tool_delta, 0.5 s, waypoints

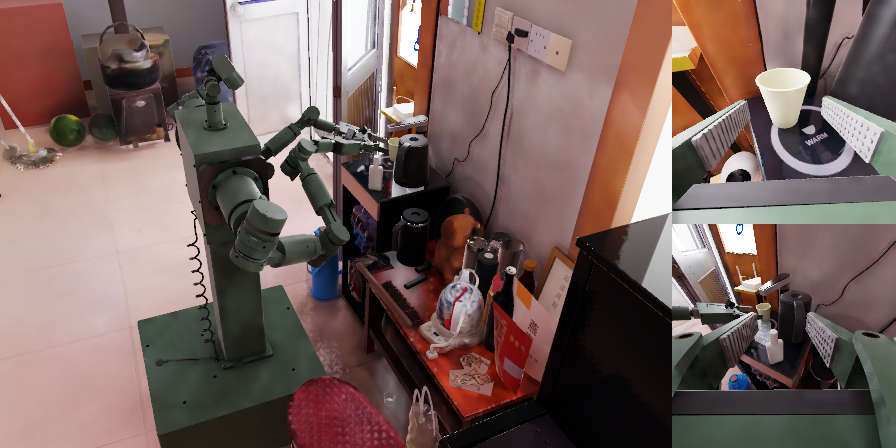R 111 922 1836, 58 34 74, 79 -1 -62, 59. L 209 1098 2163, 94 35 1, 2 0 -100, 84. Camera 1385, 0 56 83, 100 0 0

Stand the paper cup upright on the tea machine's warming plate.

R500500500500500500501 L500500528500500500501
